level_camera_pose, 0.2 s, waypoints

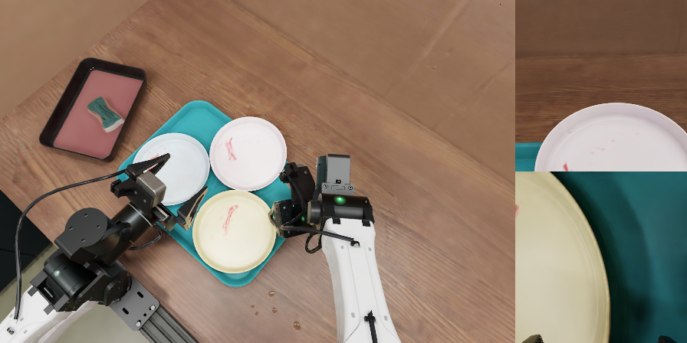R 49 694 167, -44 88 20, 88 38 28, 42. L -136 579 214, 64 10 76, 76 4 -65, 94. Camera 761, 0 93 36, 100 0 0
R512674292456588520588538528042 L466645303564510576576504435094

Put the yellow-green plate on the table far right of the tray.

R511679291457588518589538524042
